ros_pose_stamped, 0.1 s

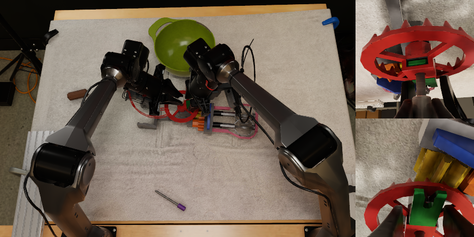R 371 41 74, -7 34 -94, -98 -22 -1, 32. L 368 77 105, -6 -70 -71, 100 -10 1, 14. Camera -33 17 968, 37 6 -93, 0 -100 -7
right_pose: {position: {x: 0.3713, y: 0.0412, z: 0.0745}, orientation: {x: -0.769, y: 0.614, z: 0.136, w: 0.115}}
right_gripper: {position: 0.0317}
left_pose: {position: {x: 0.3685, y: 0.0773, z: 0.1046}, orientation: {x: 0.685, y: 0.621, z: -0.280, w: 0.258}}
left_gripper: {position: 0.0143}

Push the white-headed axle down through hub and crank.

right_pose: {position: {x: 0.3714, y: 0.0409, z: 0.0745}, orientation: {x: -0.769, y: 0.614, z: 0.136, w: 0.114}}
right_gripper: {position: 0.0315}
left_pose: {position: {x: 0.3656, y: 0.0794, z: 0.0930}, orientation: {x: 0.684, y: 0.625, z: -0.280, w: 0.250}}
left_gripper: {position: 0.0000}
